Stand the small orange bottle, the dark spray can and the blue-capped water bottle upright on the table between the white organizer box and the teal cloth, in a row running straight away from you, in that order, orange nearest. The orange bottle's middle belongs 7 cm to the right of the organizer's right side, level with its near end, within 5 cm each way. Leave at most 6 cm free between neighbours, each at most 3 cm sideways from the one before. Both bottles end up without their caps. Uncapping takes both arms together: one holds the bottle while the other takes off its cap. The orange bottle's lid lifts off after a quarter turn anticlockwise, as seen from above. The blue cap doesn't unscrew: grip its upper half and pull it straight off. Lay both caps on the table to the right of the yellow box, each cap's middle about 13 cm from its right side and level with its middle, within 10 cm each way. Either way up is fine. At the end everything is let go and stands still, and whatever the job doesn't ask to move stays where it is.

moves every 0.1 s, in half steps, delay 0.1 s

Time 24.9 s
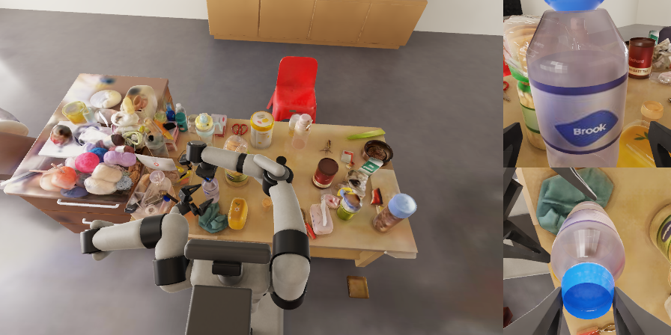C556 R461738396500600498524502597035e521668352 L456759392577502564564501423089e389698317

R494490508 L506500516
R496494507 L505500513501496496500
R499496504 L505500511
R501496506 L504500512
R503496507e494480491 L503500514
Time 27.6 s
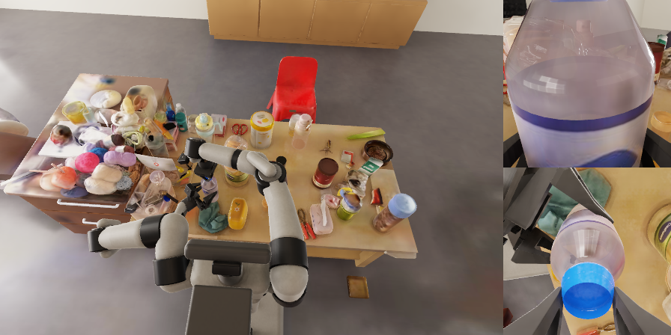C556 R460737396501600499524501597035e516660348 L461760399575500566566499425066e391702320

R498468499
R497460498 L497506498
R495472497e497478491 L495510497e500502500
R493484496e502492497 L493518496e501502498
R496472495 L493526493495500504490
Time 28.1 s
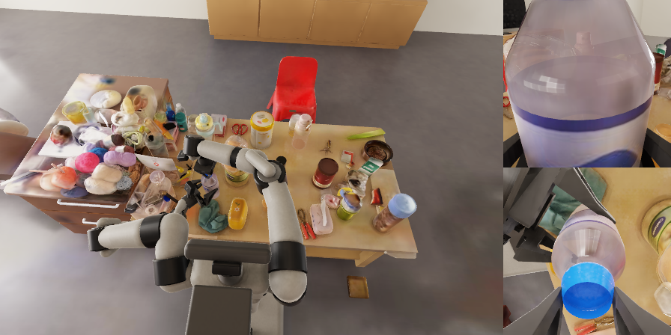C556 R460732397502600500524500597035e515656346 L462755400575496566566501425066e391702320

R494472494e502490497 L496526492495500504490e499504497
R492476494e504496501 L493528493492498504490e499504497
R491466496 L492534490491498506490
R489470495e504492498 L491538489491498506490e499504497
R494474494 L494516494
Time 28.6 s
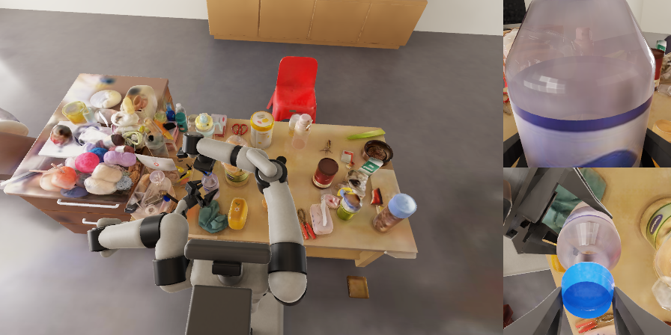C556 R460727398501600501524499597035e516655346 L462759399575499566566500425066e391702320

R502494489e506500502 L497488508e499496502
R504490491 L497476515506500499490
R503492492 L500488507
R503498492
R503502492
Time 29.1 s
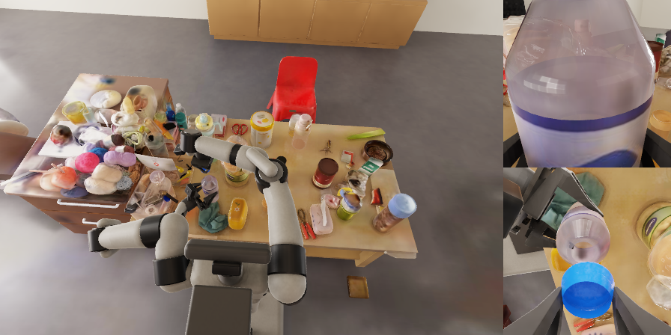C556 R459723398500600501523499597035e516653345 L461760398576500565565500424066e391702320

R503502492
R503502492
R503502492
R502502494
R501502496
hold
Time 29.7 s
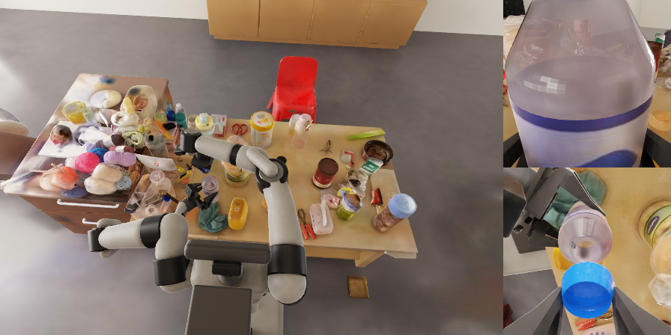C556 R459723397500600500524500597035e516653345 L462760398576500565565500424066e391702320

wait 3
R508510498 L496502502500496500490
R516518494500502500490 L492504504500492500490
R521524495 L489508505500490500490
R515522496499504502490 L493508503500494500490
R515520496e508498498 L493508503500494500490
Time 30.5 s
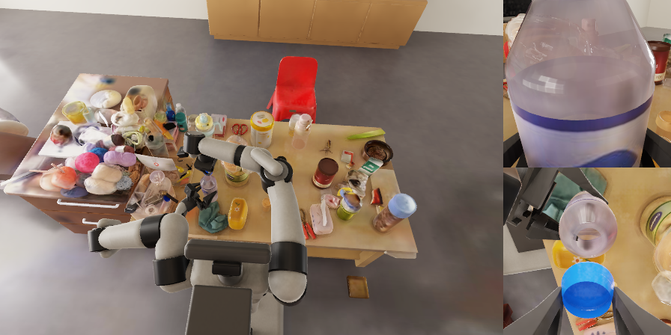C556 R462726396501600500524500597035e519655346 L460760399573501568568499427066e391702320

R517522492500504500490e508494496 L492506504501494498490
R521522497 L491508506502492501490
R522520500501504498490 L491508506502492501490
R520524492499504502490 L491506506502492501490
R521528490 L491508506502492501490
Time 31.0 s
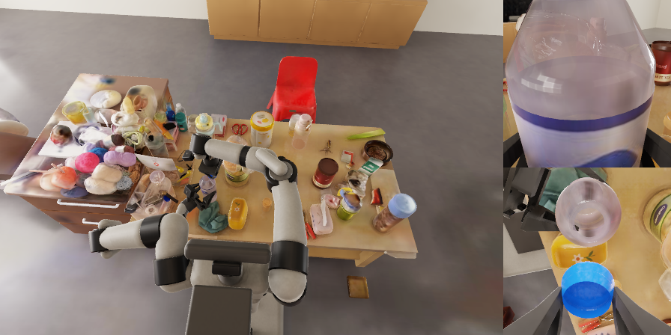C556 R466730395500600500527499596035e523655347 L459762400569500572572499431066e391703320

R519524493497504501490e508494496 L491508506502494501490
R519524493498506499490e501486491 L490508508502494501490
R521520502 L490506508502492501490
R516518498502502501490 L490506508502490501490
R519522496502504501490 L491506506502492501490
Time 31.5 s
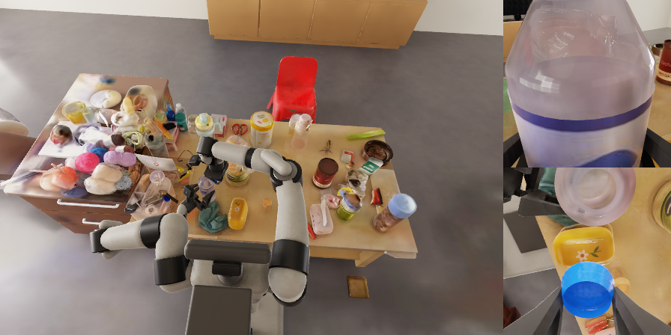C556 R471736392501600499531501595035e526656347 L457763401565501576576499435066e392705320

R522528493e512498496 L491508506502492501490
R521528490497504501490e508494496 L488508507502492501490
R521520497 L490508508502492501490
R513512502504504501490 L490508508502492501490e498516489
R515520496 L490506508502492501490e498518489
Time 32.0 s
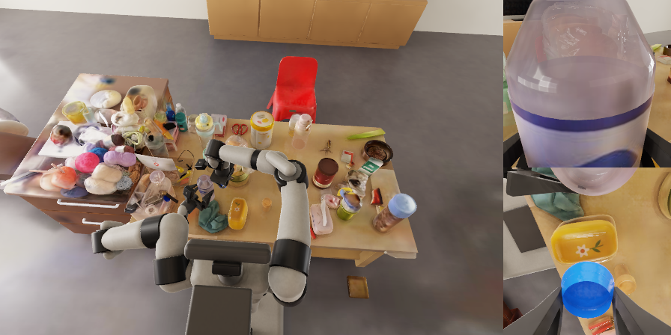C556 R476741391501600499533500594035e530657347 L455764403560500580580499440066e392706320

R516524491499504502490 L493508500500492500490
R522528493e508500498 L491512499500492500490
R522528493e508498496 L489510505502492501490
R521524495501504498490 L487508508502492501490
R516518498 L487506508502490501490
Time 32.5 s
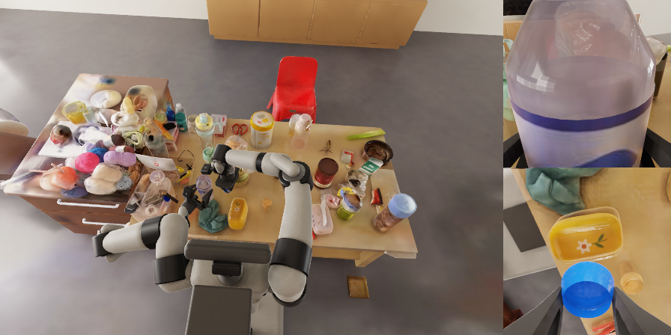C556 R480747389501600499536501593035e533658347 L453766403555500583583499445066e392709318

R516522494500504500490 L488508507502490501490
R517524492 L491506506502494501490e499516487
R519524493499504502490 L491508506502494501490e497518486
R517526492 L493508500500492500490
R521528490500504500490 L494514498499492502490
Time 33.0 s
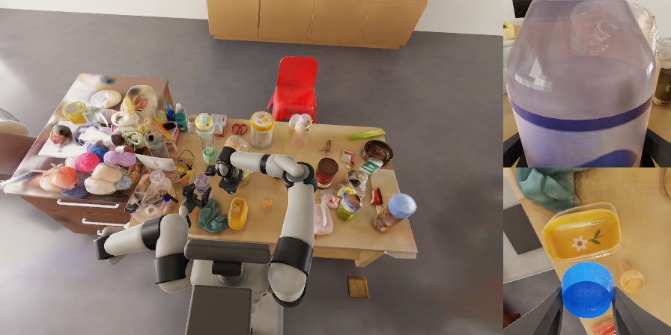C556 R484751388500600500538500592035e536659347 L451767406549499587587499451066e392712317

R520528492 L491508503499492502490
R518526491499504502490 L491506506502492501490
R520528492500506500490 L491506506502492501490e500522486
R523528491 L491506506502492501490e500524483
R516524491 L494510498500494500490
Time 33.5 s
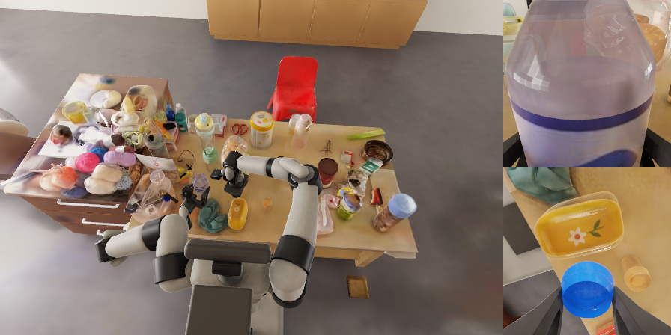C556 R489756387500600500541500591035e540662347 L449768407543500590590499457066e393715316

R516522491499504502490 L492514497499492502490
R517524492 L488508504501490503490
R523528491498504499490 L491504506502492501490
R521528490498504499490 L496508499501492498490
R519526493 L493514500500492500490
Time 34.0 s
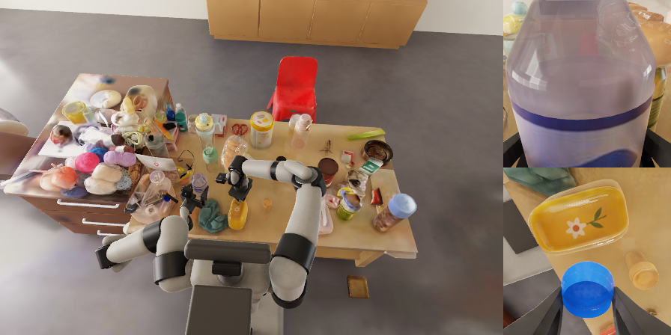C556 R493761385500600500543500590035e544664347 L447769408538500593593500462066e393719312

R520526492500504500490 L496510499500492500490
R521526490500506500490 L494510501500492500490
R516524491 L494506501501492498490
R517524490 L496510499500494500490
R518524491500504500490 L494508501500492500490
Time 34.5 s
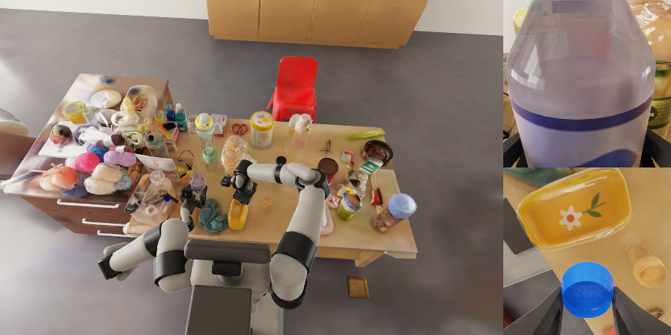C556 R498767383500600499546501589035e547667347 L445772409531500595595499469066e394726306

R523526491 L492506504502490501490e513534470
R523526491500504500490 L493504503502492501490
R521526490 L497512498500492500490
R523526491500504500490 L492508502500492500490e518530474
R523526491 L492504504501490498490
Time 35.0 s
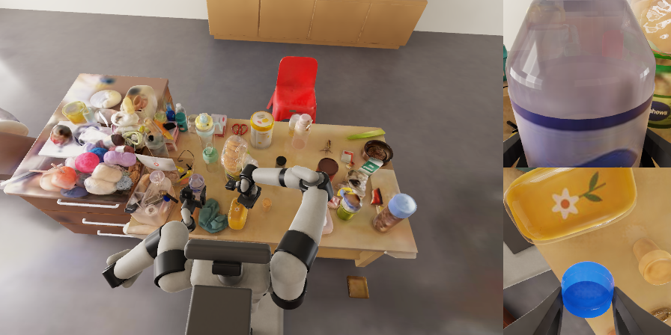C556 R503772382500600499549501587035e550669346 L443773410525501597597500475066e397731302

R517522492500504500490 L498506499500494500490
R517520492 L497508501499494502490
R520522492502504501490e504500498 L489506505502492501490e526534469
R526526491e505500496 L489502505503490499490e532540466
R526522494501506498490 L497508501501492498490
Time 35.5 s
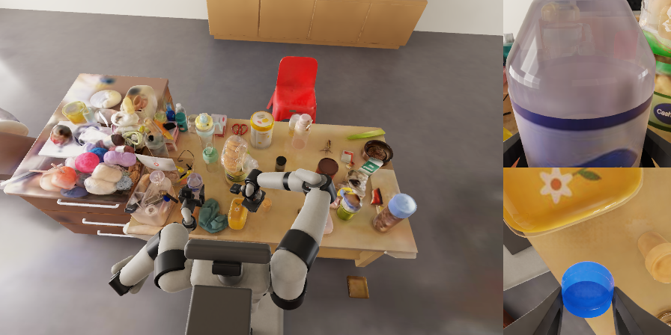C556 R507777379500600499551501586035e552671345 L440774412519500598598500481066e401737297

R522518500 L498512499500492500490
R522522496500504500490 L491508503501492503490e532530478
R523526491500504500490 L487508505501490503490e538534473
R523524491 L494506501500492500490
R523522494500504500490 L500506500500494500490
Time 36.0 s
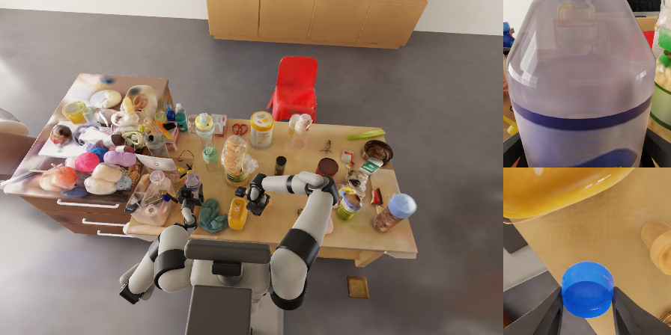C556 R512782378499600499553501585035e555672344 L439776412512501599599499488066e409744292

R525522495500506500490 L493506503500492500490e538528480
R526524494 L489508505502490501490e548534475
R529526493501504498490e501504498 L492510502501490498490
R528524495501504498490e501502498 L494512501500492500490
R526522494499506497490 L489514502499492502490e543524486
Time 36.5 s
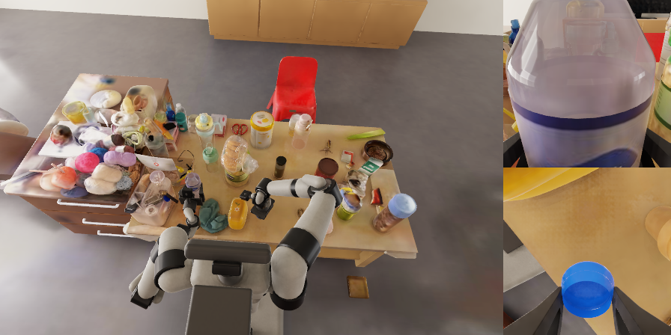C556 R518787375500600499555501583035e557674343 L437777413506500600600499494066e415749289

R520518499 L488512504499492502490e553528483
R519518496 L494510501500492500490
R522520496502506501490 L500510500500494500490
R526524494 L493514503500494500490e545518494
R531526494 L491518503500492500490e556522492
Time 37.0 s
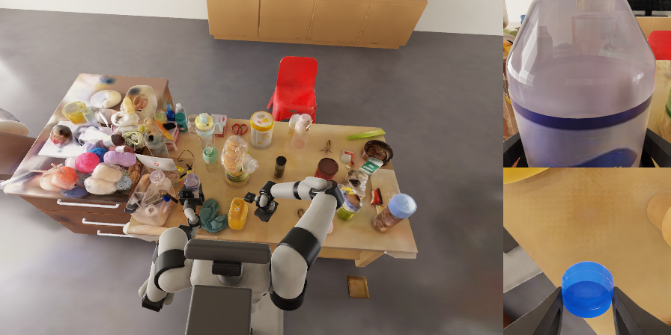C556 R521790375499600499558502582035e558675343 L435779414501500600600499499066e423753287

R529526493499504497490 L492518502500492500490
R526524494501506498490 L496522499499494502490
R526526491 L493518500499494502490e547514498
R530526491501504498490 L492512504502492501490e556516499
R525522495 L496512502501494498490
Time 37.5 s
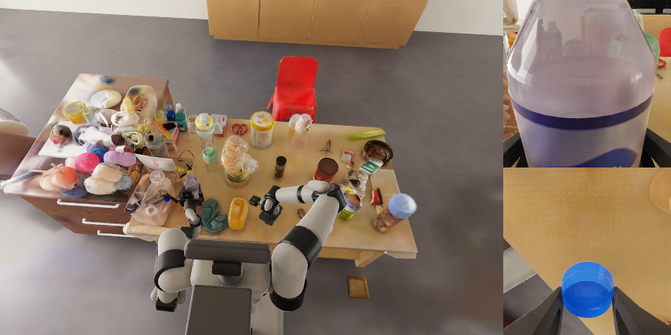C556 R526795373499600499560501580035e561678342 L433783415495500600600500505066e433756287

R518522498501504498490 L500518500500496500490
R514526497 L497516501e534506504
R512528496 L496512502e541508504
R512526496 L497510501500496500490
R511524498500502500490 L499516497
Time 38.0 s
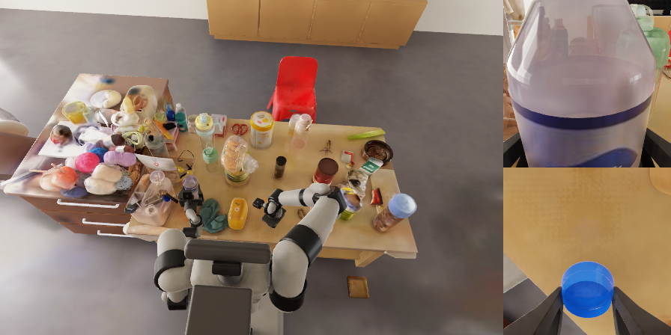C556 R530800372499600500562501579035e561681342 L432786416493500600600499507066e441758288

R509522497 L497516498500496500490
R507520497e489508505 L497512501e527504506
R505520496e489508505 L498506503e532504507
R504516498 L500506500502496501490
R504512501 L501512498
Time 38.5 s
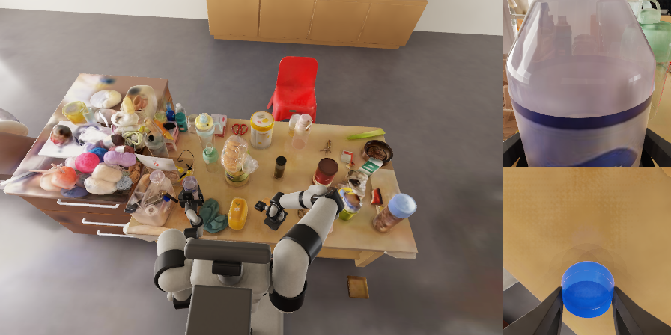C556 R532805371500600499562500578035e561684342 L432789416491500600600499509066e445759289

R503512499 L498510499
R502512501 L498504499
R500514500 L497504501
R498514499 L500506500e518502505
R500514500 L498508499e521502505
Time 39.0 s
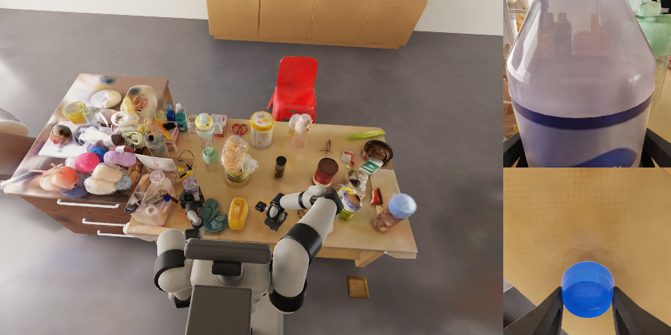C556 R533807371500600499562501578035e560685342 L431791416490500599599500510066e447759290

R501514503 L503508499
R499514502 L504514498
R498514499 L501512498
R498514499 L500506500
R500514500 L502504501
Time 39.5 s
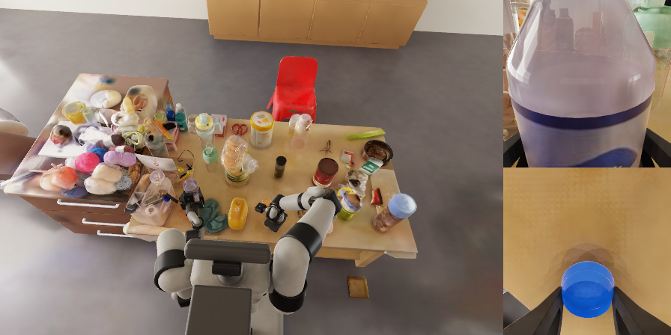C556 R533810371500600499562501578035e560687343 L432793416489500599599499511066e449759291

R502512501 L502504501
R499508502
R499504502
R499502502500502500522 L502500501501500503520
R499502502500502500522 L502500501502500501520
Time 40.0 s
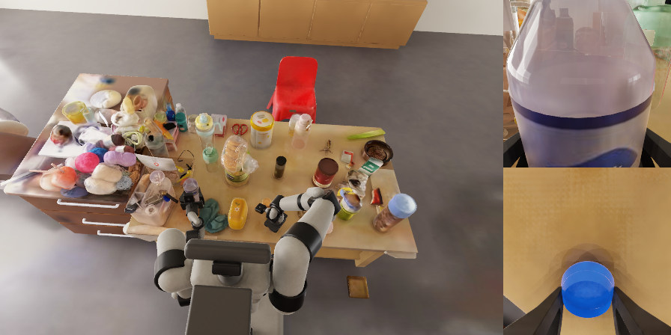C556 R533811371500600499562501578035e560688343 L432794416489500599599499511066e449759291

R499502502500502500520 L500500500500500500518
L501510496
L499514494
L499510494
L499506497
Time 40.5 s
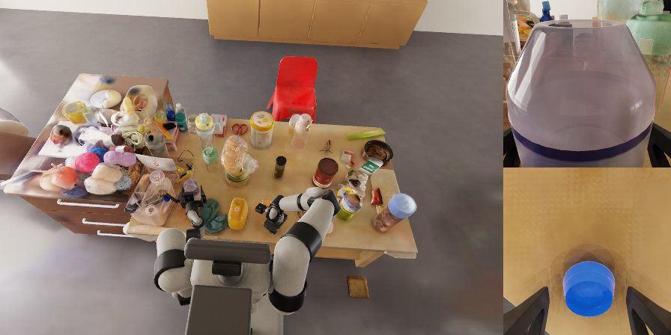C556 R533811371500600499563501578056e559688343 L432792417489498599599500511084e449759292

L501506498
L501504498
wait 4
R502490501503500502500 L503500488
R502480501505502503500 L504500476
R500472500505502503500 L502500468
